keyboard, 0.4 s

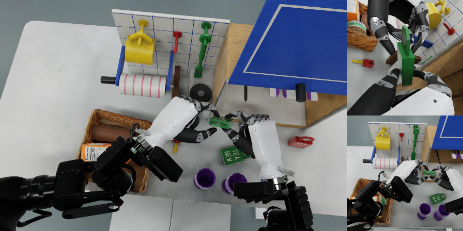R 127 595 190, -78 32 54, 30 -57 77, 15, tips -3 145 196, -4 165 211, -20 118 166, -41 124 160, -62 131 156. L 103 573 178, 95 32 0, 16 -48 86, 25, tips 13 121 201, 14 165 216, 27 115 170, 49 119 164, 70 124 158. Camera 757, 1 95 32, 100 -1 0

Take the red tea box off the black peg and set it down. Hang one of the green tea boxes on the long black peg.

R> a1 x15 L> z8
